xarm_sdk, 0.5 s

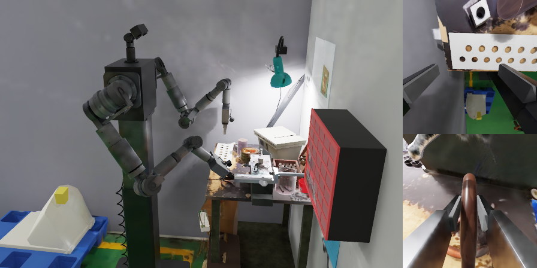R 515 -80 48, 74 20 -64, 26 -97 0, 20. L 449 422 120, -1 1 -100, -1 -100 -1, 80. Camera 516 -1714 871, -10 93 -34, 99 10 0
right.set_servo_cartesian([514.9, -80.4, 48.2, -179.8, -49.9, 14.9])
right.set_gripper_position(215)
left.set_servo_cartesian([448.5, 421.8, 119.8, -179.4, 0.8, -0.3])
left.set_gripper_position(850)

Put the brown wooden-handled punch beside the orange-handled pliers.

right.set_servo_cartesian([489.5, -149.9, 35.6, -179.7, -47.9, -5.2])
right.set_gripper_position(0)
left.set_servo_cartesian([448.5, 421.5, 119.9, -179.4, 0.7, -0.3])
